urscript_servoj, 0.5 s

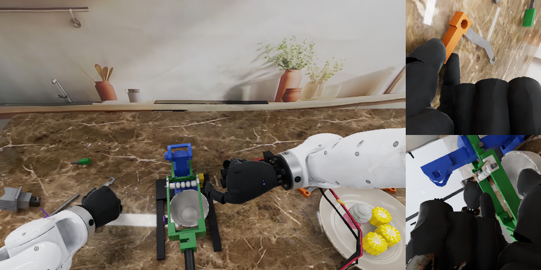R joints -3 -68 -60 -61 -56 21 -78, 460 -52 139, 16 47 -87, 21 -87 -43, 40, tips -4 -122 203, 10 -171 195, -25 -133 94, -8 -135 88, 8 -125 80. L joints 79 -40 -43 -96 99 -2 -20, 439 268 8, 6 29 -96, 94 -33 -4, 7, tips 2 142 194, 7 151 183, -23 131 94, -13 128 84, 4 124 76. Camera 160 -10 625, 69 0 -73, 0 -100 0
servoj([-0.0497, -1.1797, -1.0397, -1.0585, -0.9715, 0.3583, -1.3688]) # right
rq_move(151) # right
set_thumb([-0.004, -0.122, 0.203]) # right
set_index([0.010, -0.171, 0.195]) # right
set_middle([-0.025, -0.133, 0.094]) # right
set_ring([-0.008, -0.135, 0.088]) # right
set_little([0.008, -0.125, 0.080]) # right
servoj([1.3823, -0.7013, -0.7488, -1.6795, 1.7303, -0.0412, -0.3539]) # left
rq_move(235) # left
set_thumb([0.002, 0.142, 0.194]) # left
set_index([0.007, 0.151, 0.183]) # left
set_middle([-0.023, 0.131, 0.094]) # left
set_ring([-0.013, 0.128, 0.084]) # left
set_little([0.004, 0.124, 0.076]) # left

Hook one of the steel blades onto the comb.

rq_move(146) # right
set_thumb([-0.003, -0.122, 0.203]) # right
set_index([0.010, -0.170, 0.195]) # right
servoj([1.3964, -0.6253, -0.8092, -1.8267, 1.6152, -0.0650, -0.4125]) # left
rq_move(255) # left
set_thumb([0.002, 0.141, 0.194]) # left
